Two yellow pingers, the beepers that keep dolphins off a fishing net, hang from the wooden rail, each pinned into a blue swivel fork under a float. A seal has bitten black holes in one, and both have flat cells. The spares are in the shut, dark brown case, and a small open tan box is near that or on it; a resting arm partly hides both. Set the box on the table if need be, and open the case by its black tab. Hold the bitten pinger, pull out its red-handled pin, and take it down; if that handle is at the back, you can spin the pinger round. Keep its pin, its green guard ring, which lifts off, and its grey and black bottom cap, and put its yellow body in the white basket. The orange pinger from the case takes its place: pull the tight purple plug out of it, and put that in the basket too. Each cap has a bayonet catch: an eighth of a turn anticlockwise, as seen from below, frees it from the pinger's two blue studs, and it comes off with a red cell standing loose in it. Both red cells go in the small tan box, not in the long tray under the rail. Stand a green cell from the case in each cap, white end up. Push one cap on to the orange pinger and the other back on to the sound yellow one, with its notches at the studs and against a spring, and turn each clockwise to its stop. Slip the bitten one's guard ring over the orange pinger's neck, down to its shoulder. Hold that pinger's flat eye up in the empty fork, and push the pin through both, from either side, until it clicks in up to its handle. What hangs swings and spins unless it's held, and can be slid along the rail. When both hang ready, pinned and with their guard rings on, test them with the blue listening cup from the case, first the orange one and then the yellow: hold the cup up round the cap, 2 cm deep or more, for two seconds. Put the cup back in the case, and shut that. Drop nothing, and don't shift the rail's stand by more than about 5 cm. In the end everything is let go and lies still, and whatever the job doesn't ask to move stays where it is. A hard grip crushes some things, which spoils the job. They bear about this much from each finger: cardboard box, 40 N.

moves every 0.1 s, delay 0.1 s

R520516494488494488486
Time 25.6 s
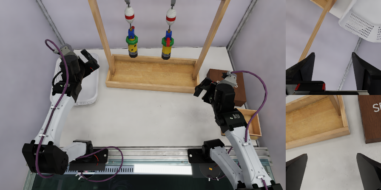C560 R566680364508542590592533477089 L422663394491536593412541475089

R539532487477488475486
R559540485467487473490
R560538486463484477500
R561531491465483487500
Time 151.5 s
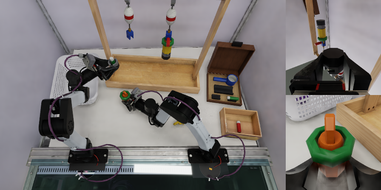C560 R463721377419502559559501581044 L456666395584479550449499586046

R531447497496495496490
R538434509499495500490
R548431521499496502490
R554436524499497501490 L515507495502502500490
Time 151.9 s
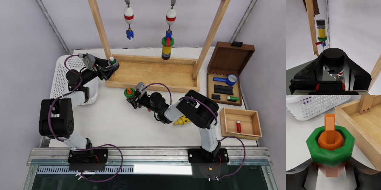C560 R473705378418506557557502582044 L456666395584479550449499586046

R554441522498496500490 L529515490504504500490
R547442516498494500490 L543526486503507500490
R540440513498492500490 L546535484502507500490
R523429509498487501490 L543538486501505501490
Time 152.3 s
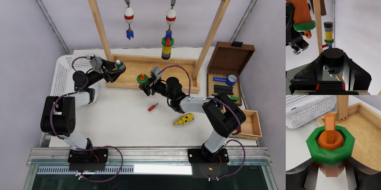C560 R491690387419508557558504582044 L468672391589480541458500591046

R510417506499483503490 L541535488502503501490
R498404504502480504490 L539527494501501501490
R493398503504479504490 L539521501501499501490
R496421501506486504490 L538510509501498501490
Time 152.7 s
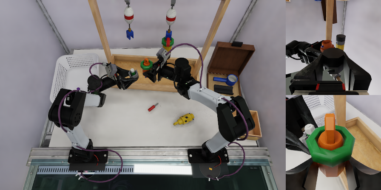C560 R492665392411504546546504589044 L483683387592483534466504594046

R500449501506493503490 L539500517502497500490
R503487499 L531486517504497499490
R504500500 L522480512505497499490
R505497501 L509486507504497500490
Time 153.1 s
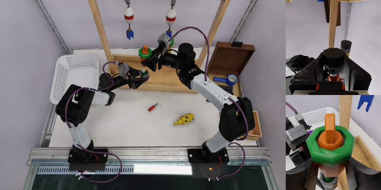C560 R491653392408500540540501592044 L495681390593482532468503595046

R505494502 L502491506504497500490
R505493502 L498493504504497500490
R504492502 L498492503504498500490
R503492501 L498492503504498500490
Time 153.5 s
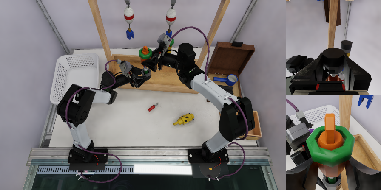C560 R491654393408501540540502591044 L496681390593482533467504594046

R501492500 L498491503505498500490
R500492500 L498491502505498499490
R500493500 L498491501504498499490
R500494500 L498492500503499499490
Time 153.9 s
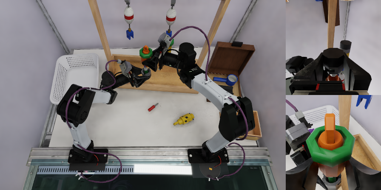C560 R492653393408500540540501592044 L496681391592482534466502594046

R501496500 L499492500
R501497500 L499494499
R501497499 L500496499
R500498499 L500498499
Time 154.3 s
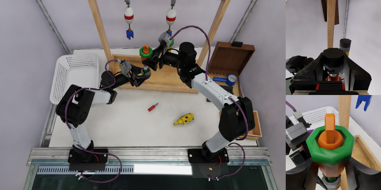C560 R492652393408500540540501592044 L496680391592481534465501594046

R500498499
hold
hold
hold
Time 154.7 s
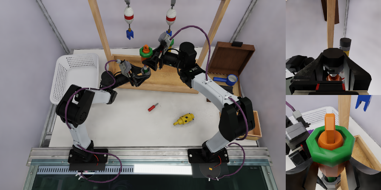C560 R492652393408500540540501592044 L496679391592481534465500594046

hold
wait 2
L500506501495500508490
L501511502490499516490
L501504502493499513490
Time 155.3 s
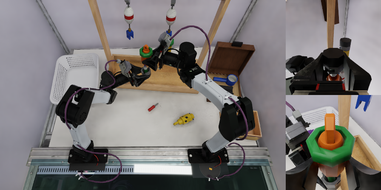C560 R492652393408500540540501592044 L496679391592485535465500594046

L502498501497500507490
L502505500496500504490
L503511500494501504490
L502506500494501504490
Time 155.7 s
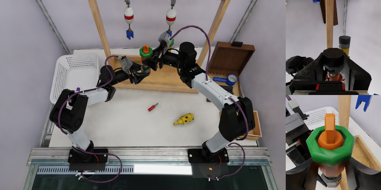C560 R492652393408500540540501592044 L495676391593489536464499593046

L502499500496501503490
L502492500
L502489500500501501490
L502494500
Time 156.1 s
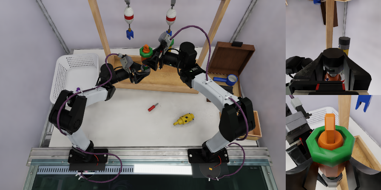C560 R492652393408500540540501592044 L495673392593490536464500593046

L502500499
L502504499
L502505499
L502505499
L502504499
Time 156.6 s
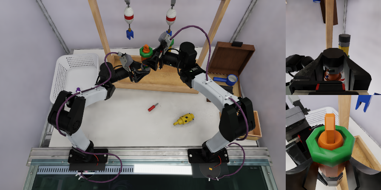C560 R492652393408500540540501592044 L495672392593490536464499593046

L502503499
L502502499
L502501499
hold
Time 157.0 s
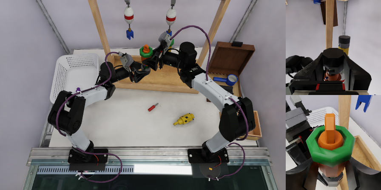C560 R492652393408500540540501592044 L496673392593492536464500593046

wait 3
L500497500499500500490
L500494499498500500490
L500490498
L500486498
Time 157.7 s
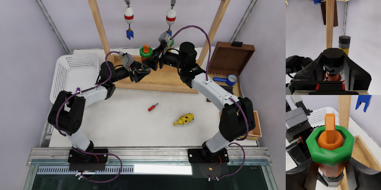C560 R492652393408500540540501592044 L496672392593492536464501593046

L500483498
L500483498
L500484499
L499484499500500499490
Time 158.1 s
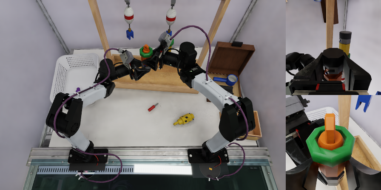C560 R492652393408500540540501592044 L496667391593492535465500594046

L499488499
L499493499
L499495499
L499496499
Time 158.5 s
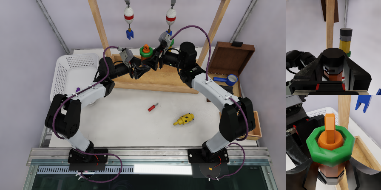C560 R492651393408499540540500592044 L496665391593492535465500594046

L499496499
L499496499
L499496499
L499496499
L499496500
L499496500
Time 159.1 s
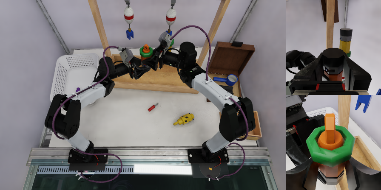C560 R492651393408499540540500592044 L496665391593492535465500594046

L499496500
L499496500
L500496500
R500502500 L500497500
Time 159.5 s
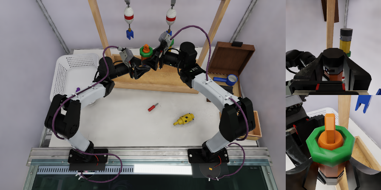C560 R492651393408499540540500592044 L496664391593492535465501594046

R500503500 L500497500
R500503500 L499497500
R500503500 L500497500
R500503500 L500497500
R500502500 L500498500
R500502500 L500498500
R500502500 L500498500
R500503500 L500498500
R500502500 L500498500
R500502500
R500502500
R500502500
R500502500
R503502506499510500490 L496500506500490500490
R506502511499520500490 L493500512500480500490
